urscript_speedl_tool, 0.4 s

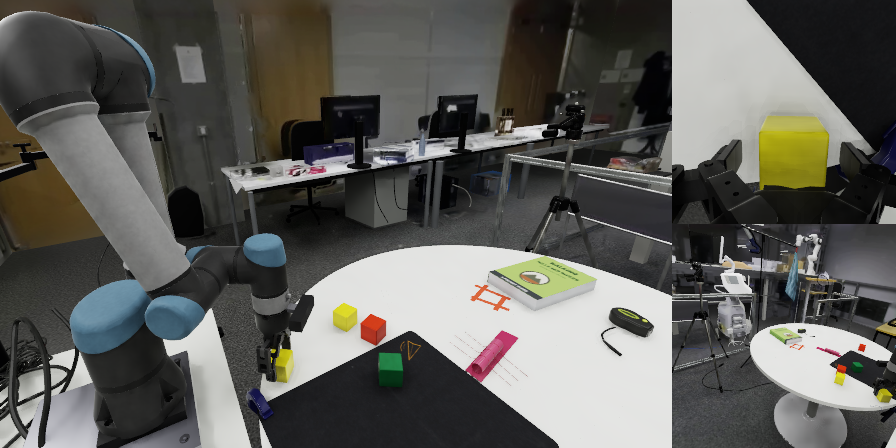R -146 557 566, 0 100 0, -21 0 -98, 85. Camera 590, -1 37 93, 100 3 0

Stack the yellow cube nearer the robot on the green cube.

speedl(in_tool([0.000, 0.000, -0.011, 0.00, 0.01, 0.00]), a=5)
rq_move(123)
